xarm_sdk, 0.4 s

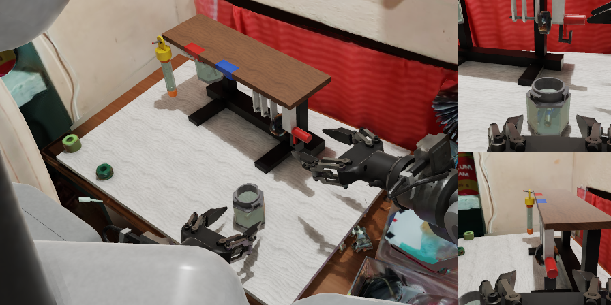R 462 -200 168, 67 70 -26, 72 -69 0, 72. L 385 -81 65, 83 -41 -39, -44 -90 0, 69. Camera -123 -199 736, 69 16 -70, 12 -99 -12
right.set_servo_cartesian([462.5, -199.8, 168.2, -179.5, -74.9, 45.9])
right.set_gripper_position(686)
left.set_servo_cartesian([385.2, -80.5, 65.4, 179.5, -67.1, -25.8])
left.set_gripper_position(660)

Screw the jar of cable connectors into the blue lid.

right.set_servo_cartesian([462.5, -199.9, 168.1, -179.7, -74.9, 46.0])
right.set_gripper_position(691)
left.set_servo_cartesian([395.9, -84.6, 58.2, 179.1, -66.8, -25.3])
